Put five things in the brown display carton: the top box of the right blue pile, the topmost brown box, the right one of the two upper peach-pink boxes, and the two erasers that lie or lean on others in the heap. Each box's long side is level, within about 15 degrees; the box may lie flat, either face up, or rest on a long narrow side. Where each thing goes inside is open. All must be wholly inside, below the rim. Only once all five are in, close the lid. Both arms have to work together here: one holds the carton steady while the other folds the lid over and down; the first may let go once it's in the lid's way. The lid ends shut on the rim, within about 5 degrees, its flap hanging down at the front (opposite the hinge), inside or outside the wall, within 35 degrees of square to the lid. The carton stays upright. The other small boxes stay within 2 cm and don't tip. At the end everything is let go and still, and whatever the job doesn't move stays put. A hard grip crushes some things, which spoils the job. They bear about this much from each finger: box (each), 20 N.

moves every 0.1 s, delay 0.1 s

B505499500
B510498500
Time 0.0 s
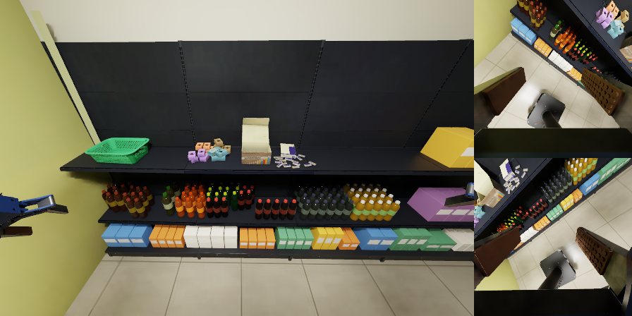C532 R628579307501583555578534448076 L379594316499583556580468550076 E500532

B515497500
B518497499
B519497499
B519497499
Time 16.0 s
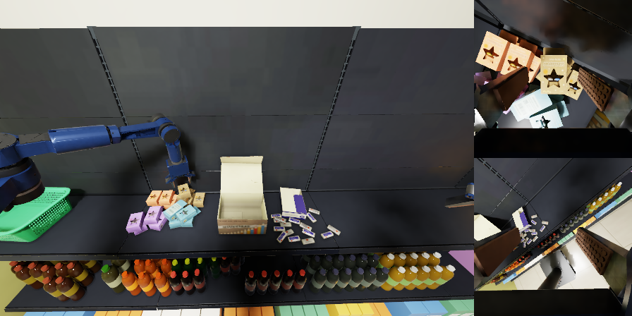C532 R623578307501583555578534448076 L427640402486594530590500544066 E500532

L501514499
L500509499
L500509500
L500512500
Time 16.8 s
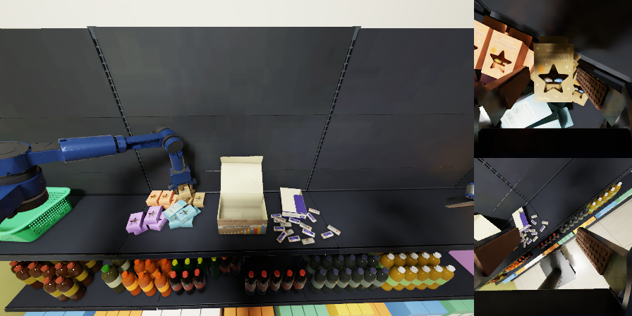C532 R623578307501583555578534448076 L427650402485594530590500543065 E500532

L500500500500500500495
L500500500500500500495
L500499500500500500495
L500500500500500500495
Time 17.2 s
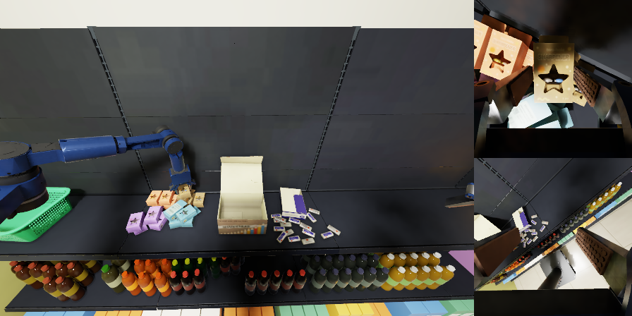C532 R623578307501583555578534448076 L427650402485594530590500543056 E500532

L500500500500500500495
L500499500500500500495
L500500500500500500495
L500500500500500500495
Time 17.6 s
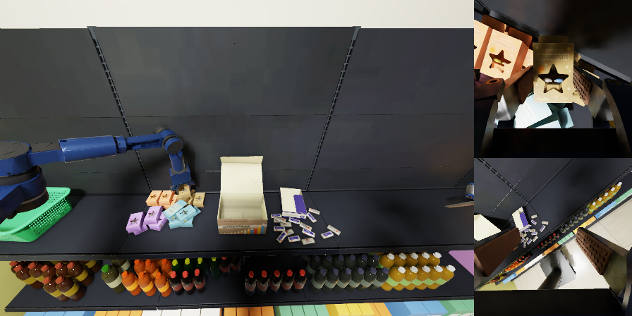C532 R623578307501583555578534448076 L427650402485594530590500543049 E500532

L500499500500500500495
L500500500500500500495
L500500500500500500495
L500500500500500500495
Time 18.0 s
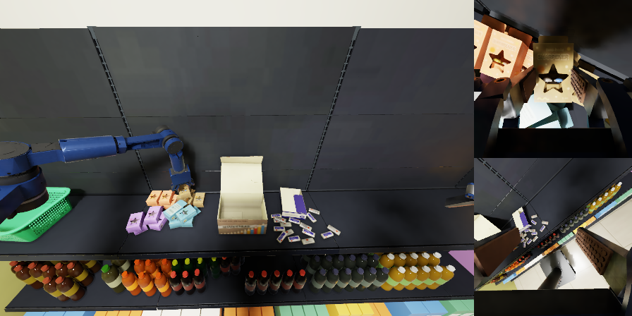C532 R623578307501583555578534448076 L427650402485594530590500543044 E500532

L500500500500500500495
L500500500500500500495
L500486500500500500507
L500472500
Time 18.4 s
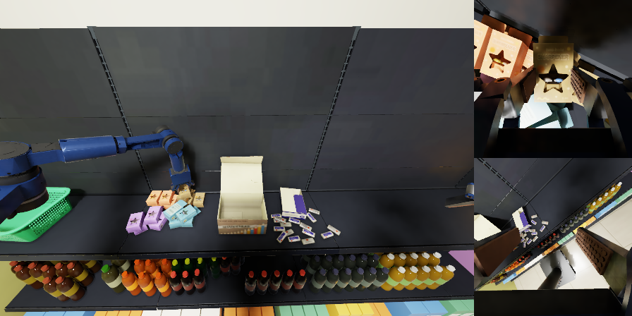C532 R623578307501583555578534448076 L428649402485594530590500543044 E500532

L515467490500508500500
L531468478500517500500
L535469474501519499500
L534469474501518499500
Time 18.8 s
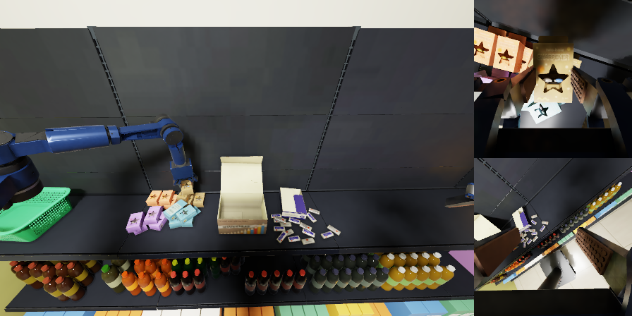C532 R623578307501583555578534448076 L438635393492594532597500524044 E500532

L534468474500518500500
L535468474500519500500
L520482486501510500500
L504496498
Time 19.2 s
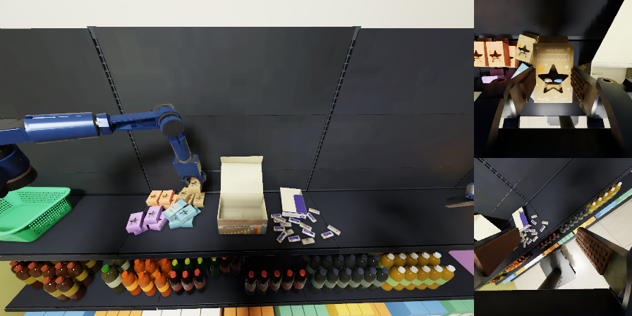C532 R623578307501583555578534448076 L451623383500594534600499500044 E500532

hold
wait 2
L504500501
L515501502
L530503503
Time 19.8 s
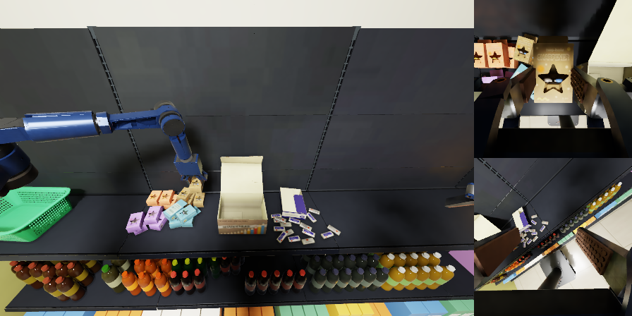C532 R623578307501583555578534448076 L452623384500594534600500501044 E500532

L544506502
L554508499
L561511494
L565512488500502500500
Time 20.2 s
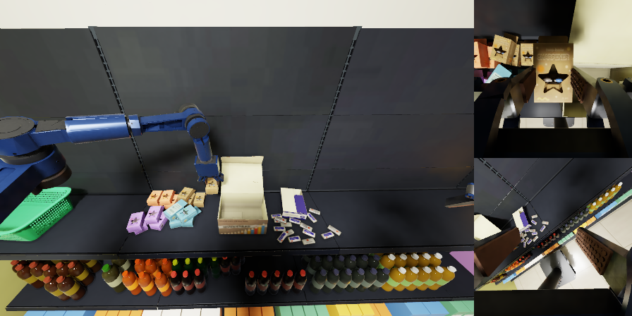C532 R623578307501583555578534448076 L472626385500594534600500501044 E500532

L565513482
L561514478
L554513475
L545512476
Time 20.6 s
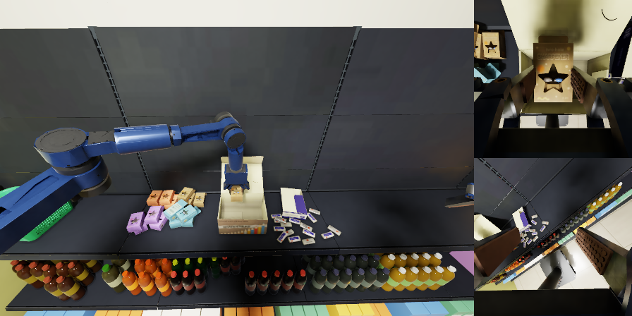C532 R623578307501583555578534448076 L501632377500594534600499500044 E500532

L533509480
L519506487
L507502495
hold
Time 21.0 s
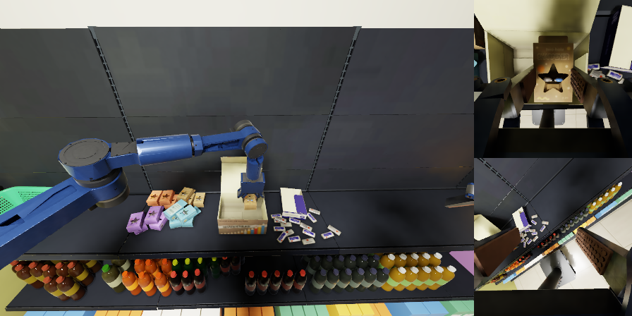C532 R623578307501583555578534448076 L510635371501594534600500500044 E500532

hold
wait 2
L500506500501501501500
L500512501502501501500
L501514500502500501500
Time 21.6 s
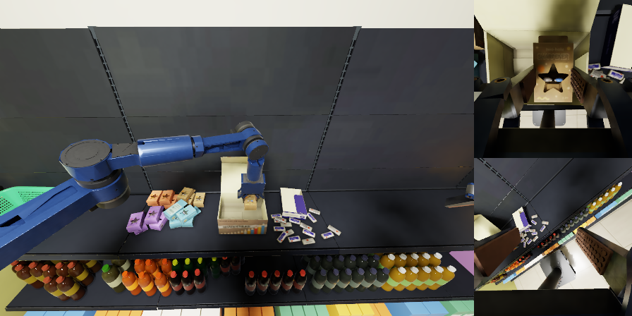C532 R623578307501583555578534448076 L510636371500594535600500499044 E500532

L500512500
L500512499
L500513500
L500514500
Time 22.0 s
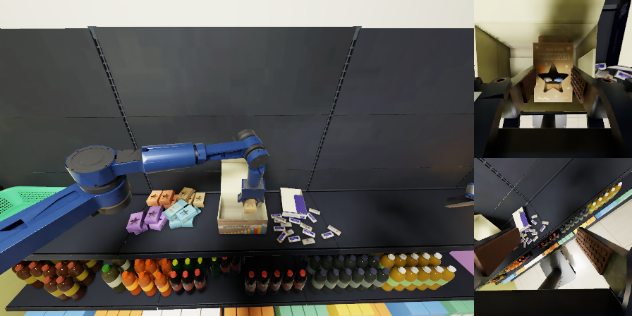C532 R623578307501583555578534448076 L510642371499593536600501499044 E500532

L500514499
L500514499
L500514500
L500514500
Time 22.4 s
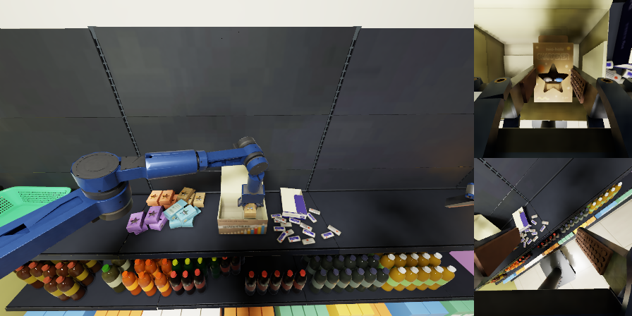C532 R623578307501583555578534448076 L510648371499593536600501499044 E500532

L500512499
L500512499
L499513500
L499514500
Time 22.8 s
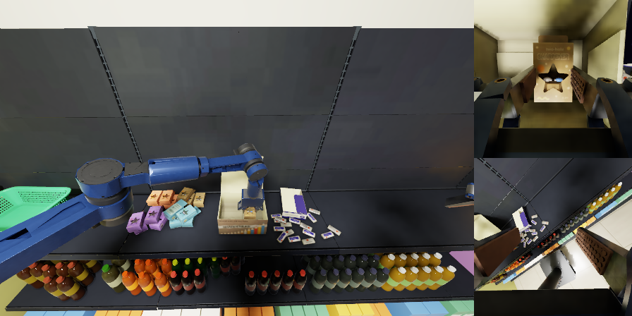C532 R623578307501583555578534448076 L510653371499593536600501499044 E500532

L500514500
L500514499
L500514499
L500514499
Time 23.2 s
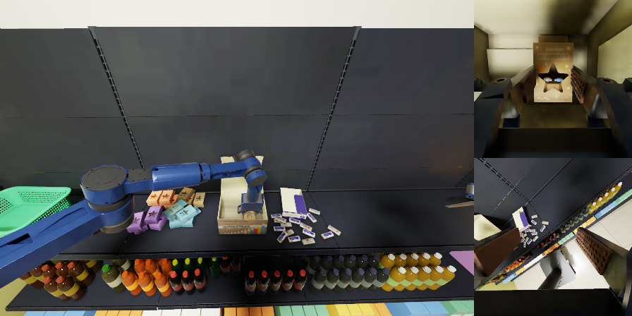C532 R623578307501583555578534448076 L510659371499593536600501500044 E500532

L500512499
L500509500
L500508500
L500504499501501500514
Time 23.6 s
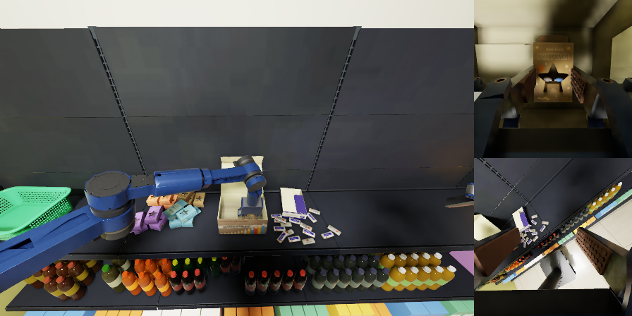C532 R623578307501583555578534448076 L510664371499593536600501500044 E500532

L500501499501501500513
L499500500500500500509
hold
hold
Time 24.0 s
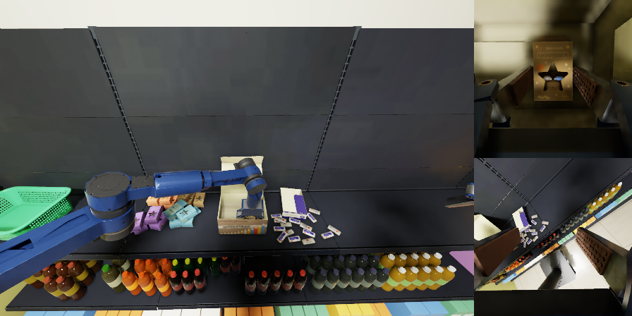C532 R623578307501583555578534448076 L510665371500593537600501498056 E500532

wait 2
L500485500
L500470500
L501465502500500500505
L501466502500500500505
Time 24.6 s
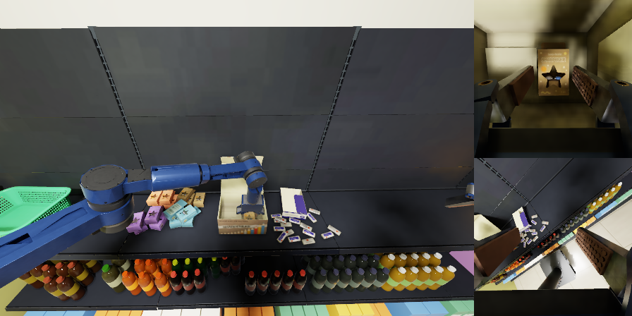C532 R623578307501583555578534448076 L510657371499593536600501499057 E500532

L500466501501500500508
L500466501501500500506
L486468489493495499500
L472470476486491498500
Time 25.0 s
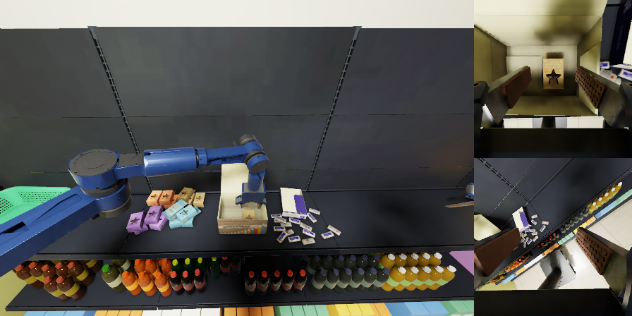C532 R623578307501583555578534448076 L509643369499594534600501500064 E500532

L482482488492495499500
L496495500
hold
hold
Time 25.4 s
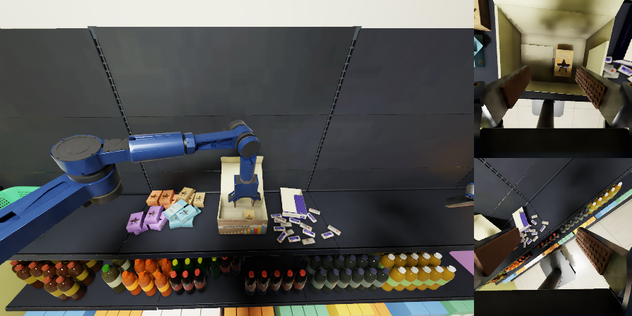C532 R623578307501583555578534448076 L503636365498597525600500507064 E500532

hold
L496500504
L485501513
L470502524499500499500
L454503533498499498500
L440505539
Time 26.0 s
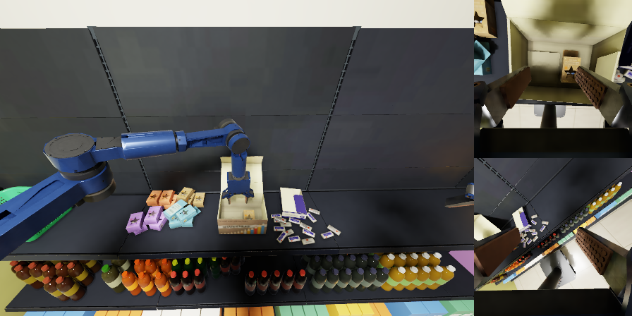C532 R623578307501583555578534448076 L491637374499597524600499506064 E500532

L428507540499499499500
L418509538
L410510533
L406511525
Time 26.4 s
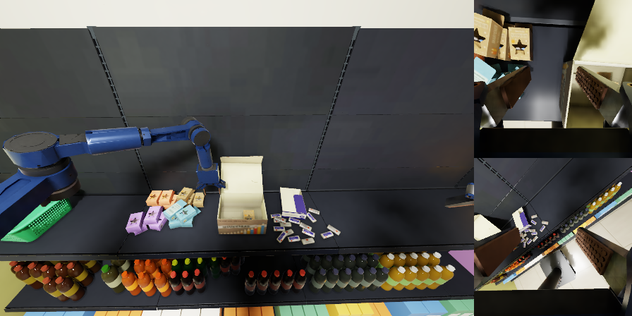C532 R623578307501583555578534448076 L463640388500597523600498506064 E500532

L407511517
L411509510
L420508504501498501500
L434506499
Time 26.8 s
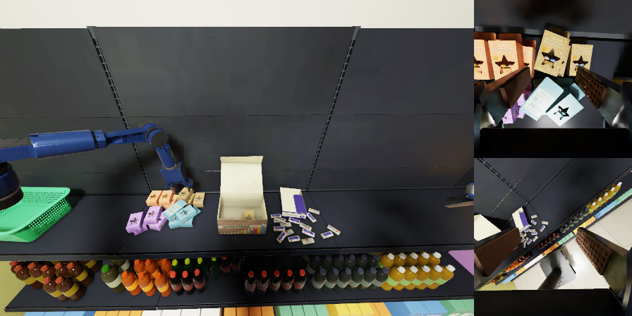C532 R623578307501583555578534448076 L420645395500597524600499507064 E500532

L451504497500499501500
L471502498
L490501499
L498500499
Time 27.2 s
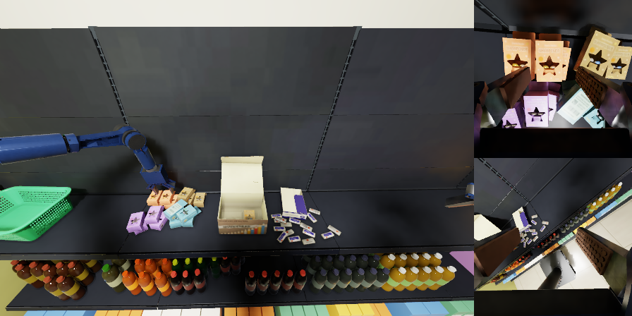C532 R623578307501583555578534448076 L407646394498597524600500508064 E500532

hold
hold
hold
L500506499
L499512497
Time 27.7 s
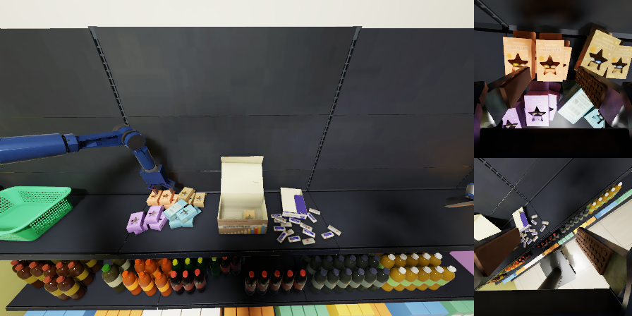C532 R623578307501583555578534448076 L407647394499597524600500507064 E500532

L499513495500500501500
L499513495
L500509497
L500509498
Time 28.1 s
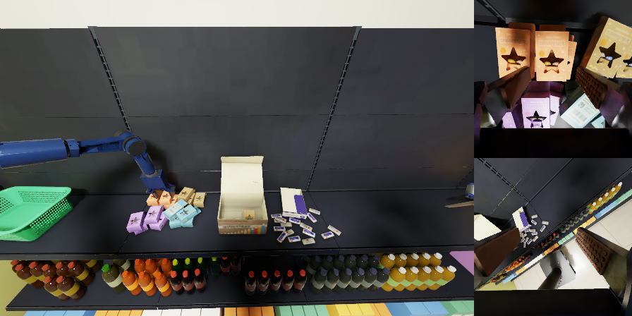C532 R623578307501583555578534448076 L406652392498597524600501508064 E500532

L500512500
L500514500
L500513499
L500507499500501500495
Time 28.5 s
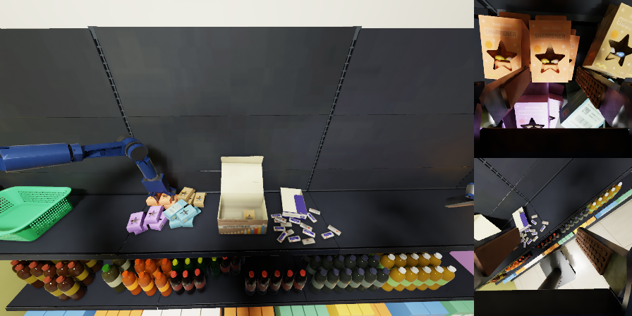C532 R623578307501583555578534448076 L406657392498597524600500507064 E500532

L499502500500501500495
L500500500500500500495
L500499500500500500495
L500500500500500500495
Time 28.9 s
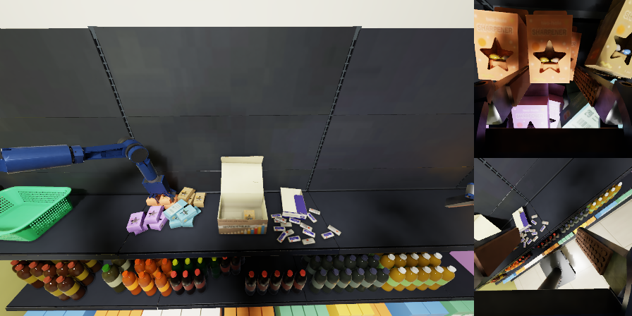C532 R623578307501583555578534448076 L406658392498597524600500507058 E500532

L500500500500500500495
L500500500500500500495
L500500500500500500495
L500500500500500500495
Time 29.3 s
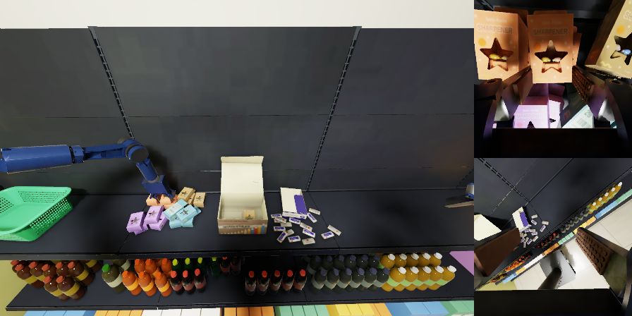C532 R623578307501583555578534448076 L406658392498597524600500507050 E500532

L500500500500500500495
L500500500500500500495
L500500500500500500495
L500500500500500500495
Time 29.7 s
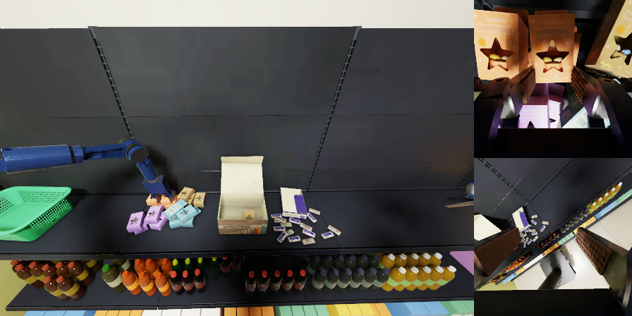C532 R623578307501583555578534448076 L406658392498597524600500507045 E500532

L500500500500500500495
L500500500500500500495
L504482500500500500507
L507464500
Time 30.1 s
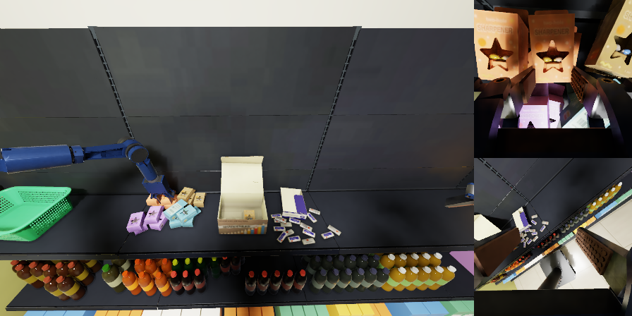C532 R623578307501583555578534448076 L407656392498597524600501506045 E500532

L523463496501504500500
L538469491501509500500
L542471489500506500500
L542471488
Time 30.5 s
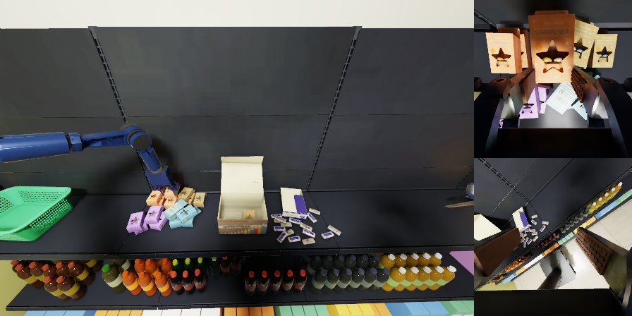C532 R623578307501583555578534448076 L420641389499597524600501500045 E500532

L543470488
L542470488
L542471488
L542471489
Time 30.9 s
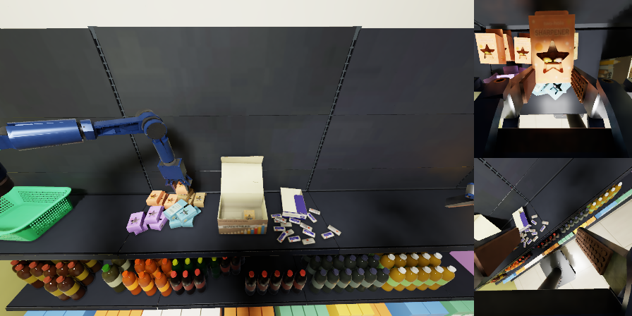C532 R623578307501583555578534448076 L436630383499597524600501499045 E500532

L524483494
L507496499
hold
hold
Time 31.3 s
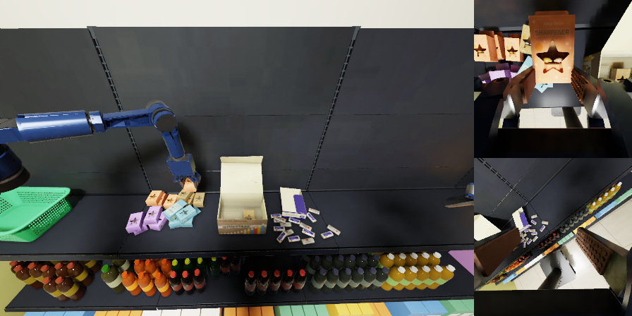C532 R623578307501583555578534448076 L445624381500597524600500498045 E500532

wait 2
L506501500
L525505498
L548510493
L565514487
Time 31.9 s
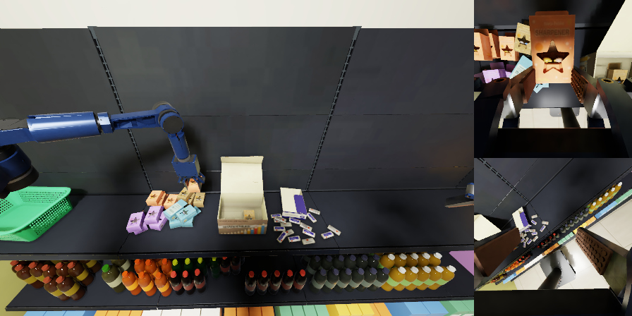C532 R622578307501583555578534448076 L455627380500597524600500500045 E500532

L573517480
L574519473
L568519470
L553516472
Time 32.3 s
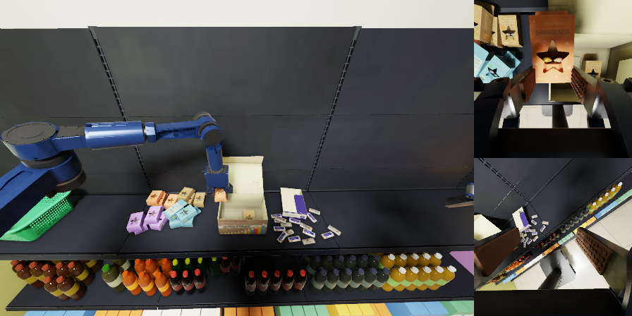C532 R623578307501583555578534448076 L485634370500597524600500500045 E500532

L532510480
L512503492
L502500499
hold
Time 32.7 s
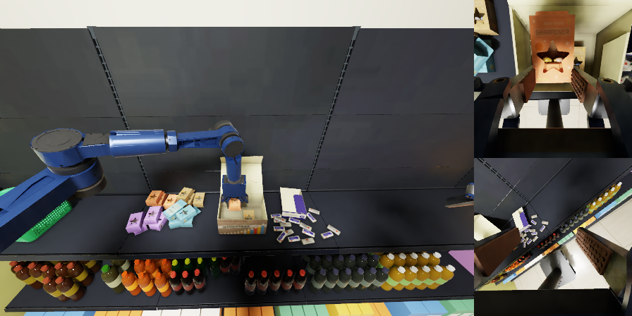C532 R623578307501583555578534448076 L494637365500597524600500498045 E500532

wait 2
L500505503501499499500
L499511505502499500500
L498513505503500501500
L499513505503500500500
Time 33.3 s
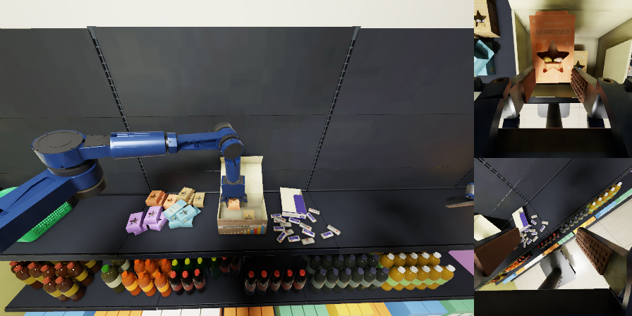C532 R623578307501583555578534448076 L493639367499596527600501500045 E500532

L499507502
L500508500
L500512500
L500514499
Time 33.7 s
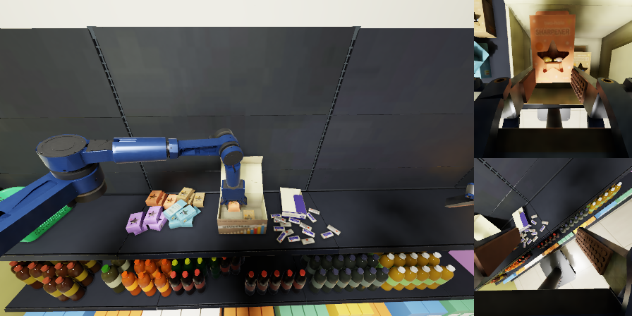C532 R623578307501583555578534448076 L493644368500596528600501500045 E500532

L500514500
L500514499
L500514499
L500514500
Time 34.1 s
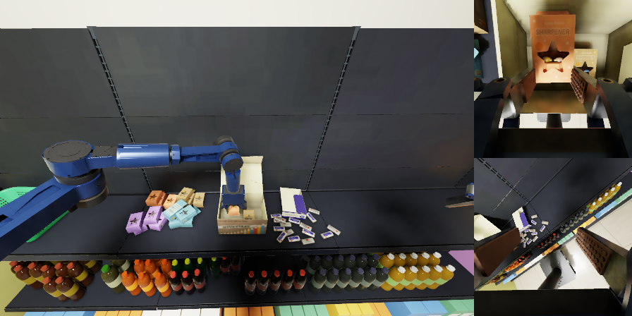C532 R623578307501583555578534448076 L493650368500596528600501500044 E500532

L500509500
L500509499
L500513499
L500514499
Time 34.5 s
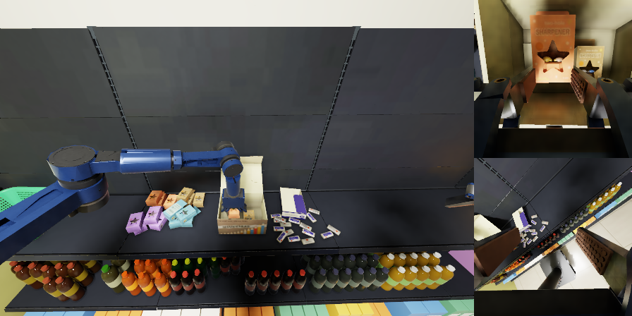C532 R623578307501583555578534448076 L493655368500596528600501500044 E500532

L500514499
L500514500
L500514499
L500514499
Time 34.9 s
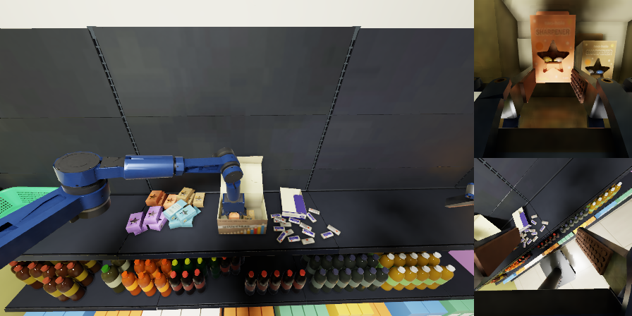C532 R623578307501583555578534448076 L493660368500596528600501500044 E500532

L500509500
L500506499
L500507500
L500504500500500500514
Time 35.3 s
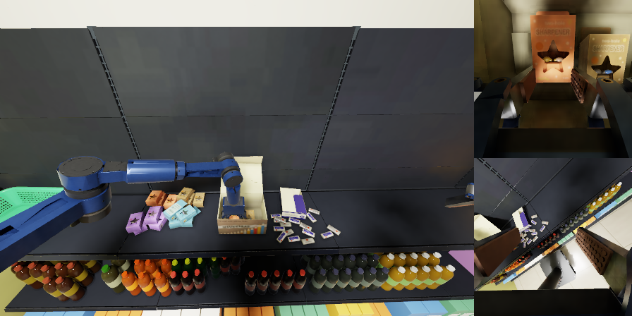C532 R623578307501583555578534448076 L493665368500596528600500500044 E500532

L500501499500500500513
L500500500500500500509
hold
hold
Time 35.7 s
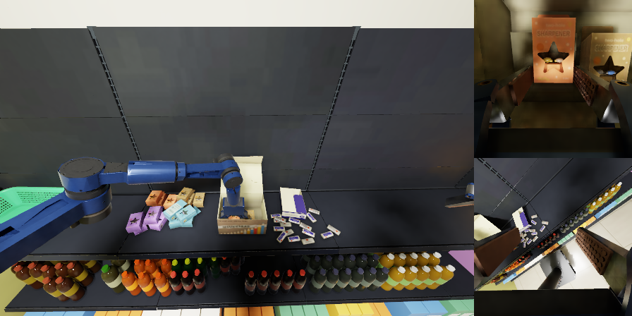C532 R623578307501583555578534448076 L493665368499596528600501500056 E500532

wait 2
L500485500
L500470500
L500465501500500500505
L500465501500500500505
L500465501501500500508
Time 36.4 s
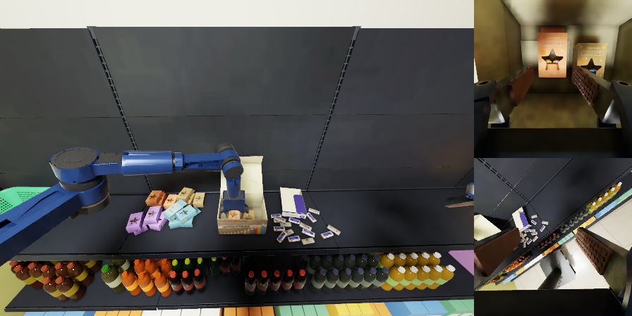C532 R623578307501583555578534448076 L493654368500596528600500500058 E500532

L500465502501500500506
L484468504501508500500
L467472506502516499500
L460473508502517499500
